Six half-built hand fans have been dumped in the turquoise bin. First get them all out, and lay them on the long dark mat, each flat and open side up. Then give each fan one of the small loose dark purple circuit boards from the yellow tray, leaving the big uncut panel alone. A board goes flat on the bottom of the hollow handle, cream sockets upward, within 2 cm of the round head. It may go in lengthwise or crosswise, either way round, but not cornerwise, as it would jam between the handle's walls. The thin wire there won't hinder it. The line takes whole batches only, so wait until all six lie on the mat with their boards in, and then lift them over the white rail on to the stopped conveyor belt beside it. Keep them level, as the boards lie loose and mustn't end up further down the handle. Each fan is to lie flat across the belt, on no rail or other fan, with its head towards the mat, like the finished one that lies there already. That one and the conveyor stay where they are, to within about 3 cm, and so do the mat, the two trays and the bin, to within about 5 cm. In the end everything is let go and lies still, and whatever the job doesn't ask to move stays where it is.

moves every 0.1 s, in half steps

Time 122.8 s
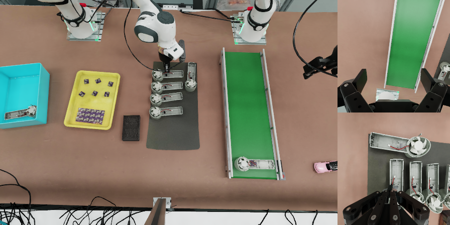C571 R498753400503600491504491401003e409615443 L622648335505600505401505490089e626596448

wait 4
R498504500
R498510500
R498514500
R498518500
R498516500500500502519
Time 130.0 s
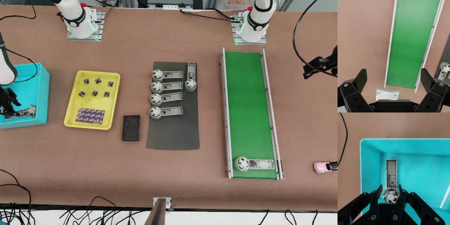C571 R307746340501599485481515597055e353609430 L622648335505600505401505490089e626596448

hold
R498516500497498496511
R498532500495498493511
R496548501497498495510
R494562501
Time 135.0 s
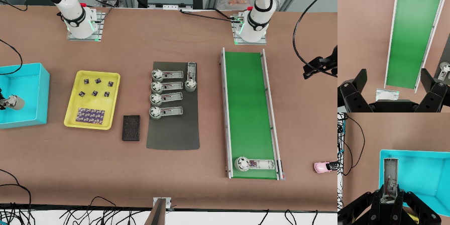C571 R307723338505598482480518596042e354602442 L622648335505600505401505490089e626596448

R503498504
hold
hold
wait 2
R518500507500492502490
R538498515501484504490
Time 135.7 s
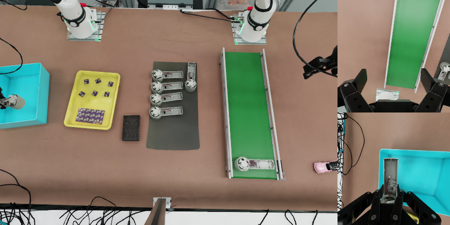C571 R308723339505598483478518596042e355601444 L622648335505600505401505490089e626596448

R580494531503466505490
R615490544502450508490
R648484556502436510490
R666482565502426510490
R671480570500422508490
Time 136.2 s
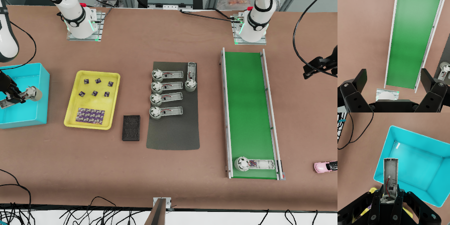C571 R330722347504599489449511585042e359597453 L622648335505600505401505490089e626596448

R669482572500418508490
R666486575502416508490
R662490578502414508490
R660494578503412505490
R659496581505410505490
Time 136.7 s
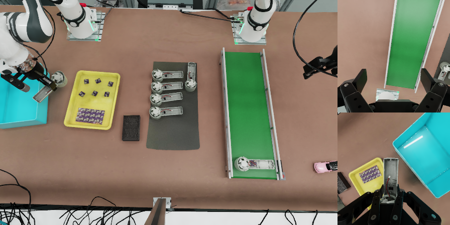C571 R363721361503600494413506549042e362594467 L622648335505600505401505490089e626596448

R657498581505408505490
R655500581505406505490
R654502579505406503490
R654502579507406503490
R654502579506404501490
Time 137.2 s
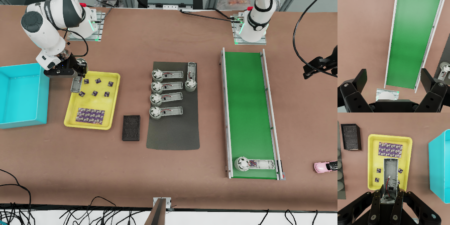C571 R393722377502600500400502495042e365593474 L622648335505600505401505490089e626596448

R656502577508404498490
R658502577509406496490
R662504578509406494490
R667504579511408492490
R674506577514408489490
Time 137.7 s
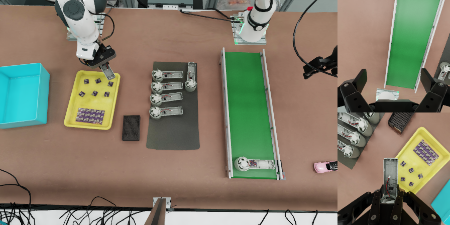C571 R421723393499600504420501440042e367593476 L622648335505600505401505490089e626596448

R678508575516408489490
R683512570518408488490
R689516568520408488490
R691520570522408487490
R696524565522416487490
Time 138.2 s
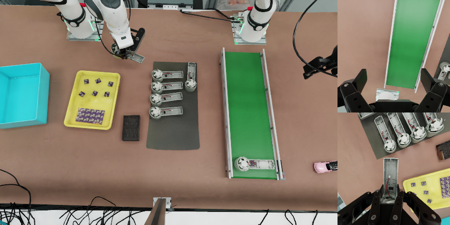C571 R450723408498600509466507406042e375594470 L622648335505600505401505490089e626596448

R702526560522424487490
R706534543520442488490
R711540527518456490490
R702556509515474493490
R693572494513484495490
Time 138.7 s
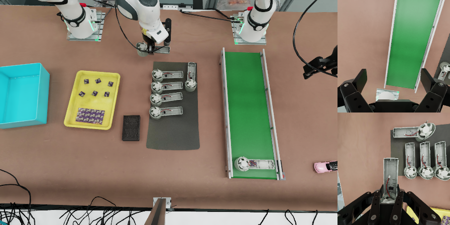C571 R482727417499599513497513401042e391600458 L622648335505600505401505490089e626596448

R648596487510492498490
R609612486508496500490
R571616488508500498490
R549612488505500497490
R536592487
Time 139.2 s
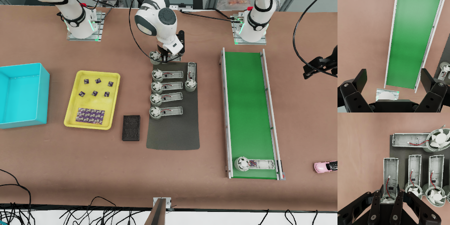C571 R494745416497599517500517401042e405611446 L622648335505600505401505490089e626596448

R531576484
R531556482
R531546482
R529532484
R530524488
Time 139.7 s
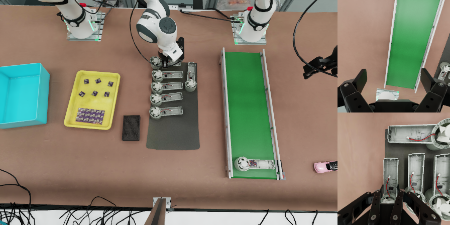C571 R494753414497599517499517401042e409615442 L622648335505600505401505490089e626596448

R529516490
R529514492
R529514492
R527514493
R527514493
R527514493
R527514493
R527514493
R524514495
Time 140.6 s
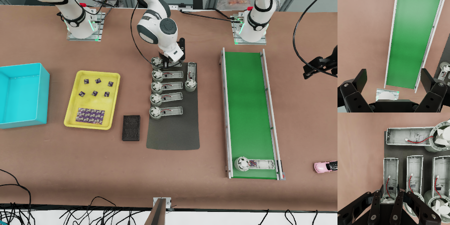C571 R496754413498599517499517401042e410616442 L622648335505600505401505490089e626596448

R518512496
R510508500
R507502503
R505498503
R503498504
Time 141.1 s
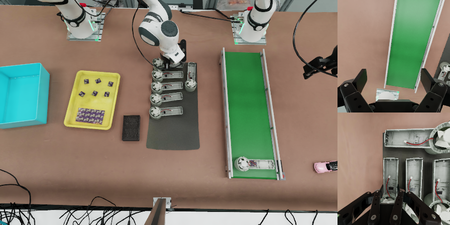C571 R498756413499599517499517401042e411618440 L622648335505600505401505490089e626596448

R503498504
R503498504
R502498502
R502498502
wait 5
R501502504
R501506504
R501510504
R501512504
R501510504502500500515
R500506502502500500515
R500502502500500500515
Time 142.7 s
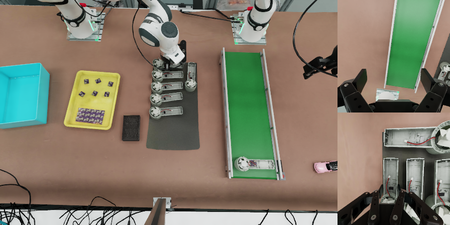C571 R498757413499598517499517402049e411619440 L622648335505600505401505490089e626596448

R500500500500500500509
R500500502
hold
R500480498
R499460496
R498418498
R489378504
